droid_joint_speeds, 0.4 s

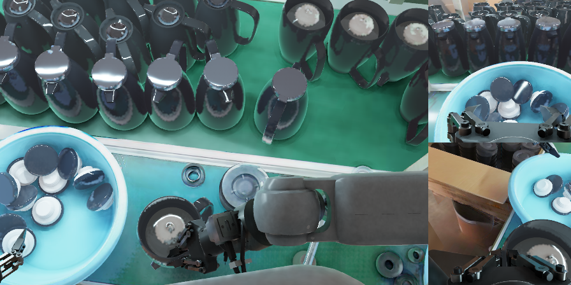R joints 8 28 -65 139 47 -40 -24, 196 35 232, -9 64 -76, 98 17 2, 10. L joints 116 -68 -73 -135 -23 33 31, 304 350 231, 80 -18 -57, -25 -97 -4, 89. Camera 109 -38 1087, 34 -5 -94, -14 -99 0

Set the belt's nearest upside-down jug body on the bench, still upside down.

[-0.07, 0.10, -0.34, -0.16, -0.19, 0.22, 0.18, 1.00, 0.00, 0.00, 0.00, 0.00, 0.00, 0.00, 0.00, 0.00]
